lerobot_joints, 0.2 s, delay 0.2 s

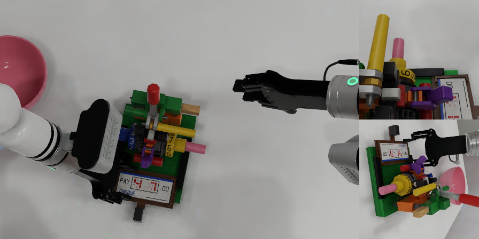R joints 69 57 -23 85 -121 -42 -62, 393 -114 221, 34 75 -58, 23 53 82, 25. L joints -54 -94 -29 -48 -118 55 -84, 312 81 46, -14 -48 -87, -96 26 1, 45. Camera 102 9 1035, 30 -3 -95, -9 -100 0
{"right_j1.pos": 69.3, "right_j2.pos": 57.4, "right_j3.pos": -23.3, "right_j4.pos": 85.2, "right_j5.pos": -121.3, "right_j6.pos": -41.7, "right_j7.pos": -62.0, "right_grip.pos": 40, "left_j1.pos": -54.0, "left_j2.pos": -94.3, "left_j3.pos": -28.9, "left_j4.pos": -47.6, "left_j5.pos": -117.8, "left_j6.pos": 55.3, "left_j7.pos": -84.4, "left_grip.pos": 73}

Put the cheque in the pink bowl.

{"right_j1.pos": 68.1, "right_j2.pos": 57.5, "right_j3.pos": -24.6, "right_j4.pos": 79.7, "right_j5.pos": -123.7, "right_j6.pos": -47.7, "right_j7.pos": -58.5, "right_grip.pos": 39, "left_j1.pos": -54.1, "left_j2.pos": -94.4, "left_j3.pos": -28.8, "left_j4.pos": -47.6, "left_j5.pos": -117.7, "left_j6.pos": 55.3, "left_j7.pos": -84.3, "left_grip.pos": 73}
